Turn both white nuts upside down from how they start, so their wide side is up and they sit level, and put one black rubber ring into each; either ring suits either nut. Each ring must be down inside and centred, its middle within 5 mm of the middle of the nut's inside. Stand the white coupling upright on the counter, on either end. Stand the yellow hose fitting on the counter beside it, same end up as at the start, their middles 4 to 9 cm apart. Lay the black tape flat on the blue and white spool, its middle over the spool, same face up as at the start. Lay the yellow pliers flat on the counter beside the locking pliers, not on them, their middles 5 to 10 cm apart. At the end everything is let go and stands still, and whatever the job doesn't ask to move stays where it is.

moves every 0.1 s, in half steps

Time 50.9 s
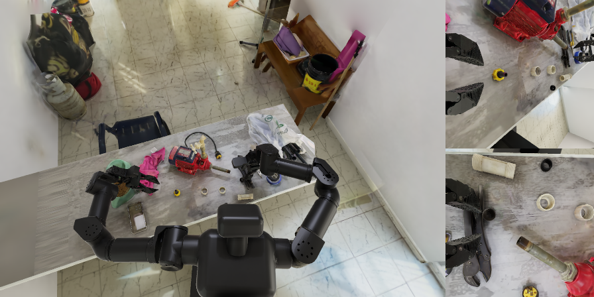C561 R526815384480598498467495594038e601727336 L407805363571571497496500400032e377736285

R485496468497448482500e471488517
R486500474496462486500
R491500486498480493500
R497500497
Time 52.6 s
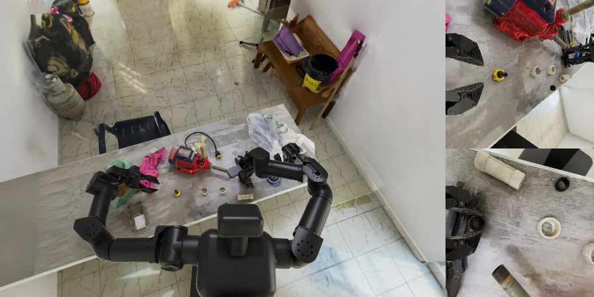C561 R523826380489599493446500584026e595731339 L407805363571571497496500400032e377736285

R499500499500500500489
R499500499500500500490
R499500499500500500490
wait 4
R494464498500500503490
R487428497499500504490
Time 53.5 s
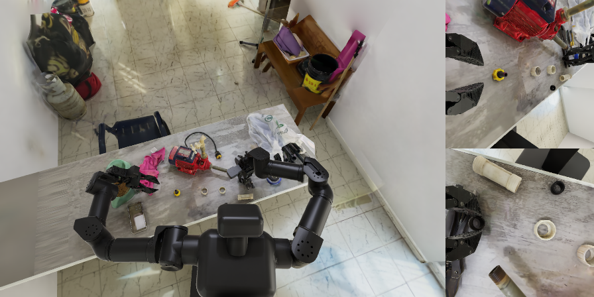C561 R522822378488599491446501584025e596730339 L407805363571571497496500400032e377736285

R447416493494510519490
R407426482489518533490
R388444470485518541490e498544496
R382456465484520542490e493562493
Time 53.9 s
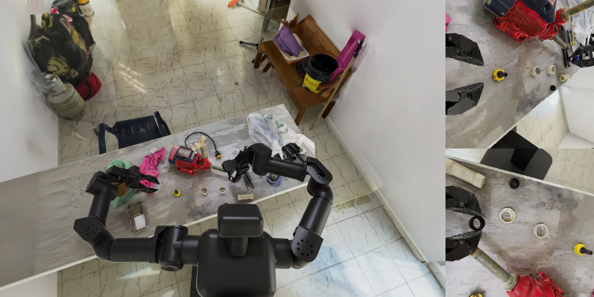C561 R503808374464592487457496590025e596733338 L407805363571571497496500400032e377736285

R377488458480520544490
R375512457480520544490
R384542459480520541490
R390558459481518539490
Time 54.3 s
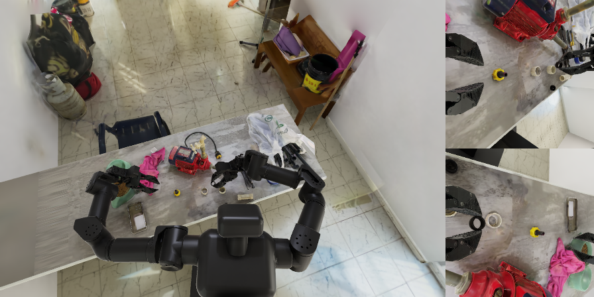C561 R478810367435574484472496596025e592749335 L407805363571571497496500400032e377736285

R416556465483514531490e471600464
R437544471486510522490e472580465
R465522485492508512490
R490510494
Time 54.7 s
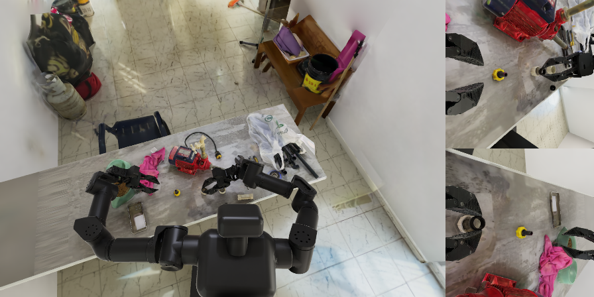C561 R467817362425564484479500598025e587762330 L407805363571571497496500400032e377736285

hold
hold
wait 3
R503510503
R506522502
